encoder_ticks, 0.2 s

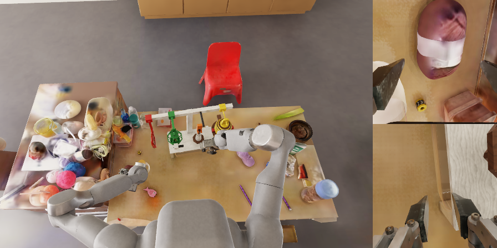R joints 44 71 -127 86 65 -7 -14, 522 -131 138, 18 20 -96, 97 12 21, 31. L joints 9 -35 66 -101 71 -35 67, 407 361 79, 26 37 -89, 14 90 41, 87. Camera 32 10 1451, 46 -1 -89, -4 -100 -1
2547,2858,600,3029,2792,1964,1888,31,2145,1655,2794,902,2856,1648,2809,87

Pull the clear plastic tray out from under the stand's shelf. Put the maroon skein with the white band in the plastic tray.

2528,2869,606,3008,2797,1964,1888,20,2157,1644,2807,947,2898,1647,2762,88
